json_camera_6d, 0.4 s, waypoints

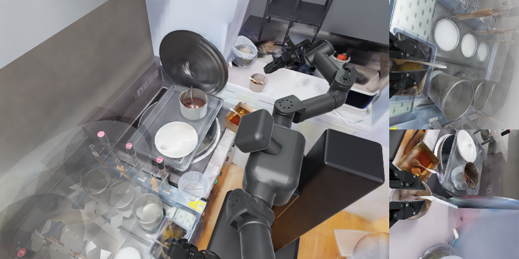R 433 -365 1375, -77 35 53, 10 -76 64, 22. L -119 497 973, -68 11 72, 30 -86 41, 22. Camera 1187, 0 -61 -80
{"right": {"position": [0.433, -0.365, 1.375], "rotation": [-0.627, -0.547, -0.554, 0.097, -0.760, 0.642], "gripper": 0.022}, "left": {"position": [-0.119, 0.497, 0.973], "rotation": [-0.666, -0.499, -0.554, 0.299, -0.859, 0.414], "gripper": 0.022}}

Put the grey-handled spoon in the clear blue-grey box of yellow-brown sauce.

{"right": {"position": [0.432, -0.365, 1.376], "rotation": [-0.624, -0.549, -0.556, 0.097, -0.761, 0.642], "gripper": 0.023}, "left": {"position": [-0.114, 0.494, 0.965], "rotation": [-0.670, -0.498, -0.551, 0.299, -0.860, 0.414], "gripper": 0.022}}
